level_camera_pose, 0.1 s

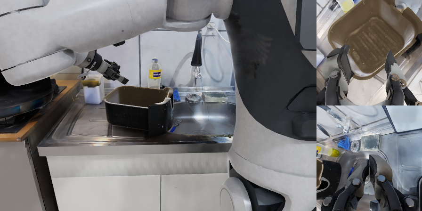R 454 223 969, -44 44 78, 82 56 14, 0. L -134 229 786, 54 58 61, 64 19 -75, 55. Camera 431, 0 40 92, 100 0 0
R613556492456544578582556514000 L466557446554558561564519425055

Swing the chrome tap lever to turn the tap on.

R606558493453541578576564512000 L468561444556564554556519419054
